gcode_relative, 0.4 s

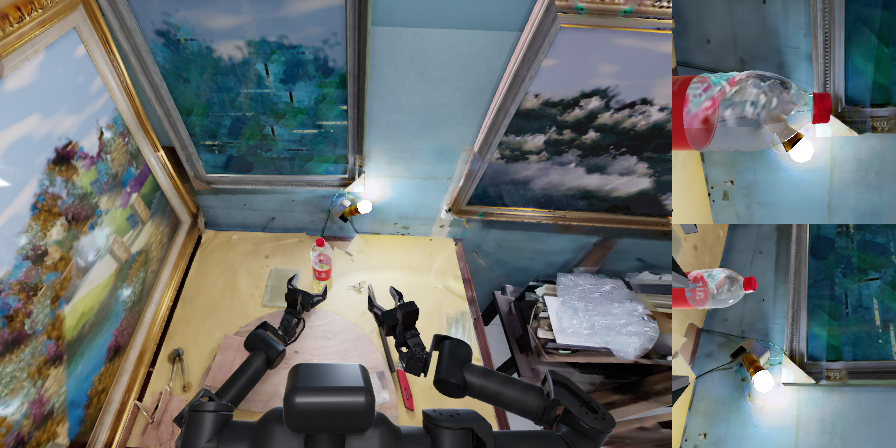R 407 -144 368, 93 34 -17, 34 -94 0, 61. L 565 73 189, 94 -35 0, -35 -94 -1, 107. Camera -78 -8 1236, 65 0 -76, 3 -100 2

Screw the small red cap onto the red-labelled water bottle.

M2
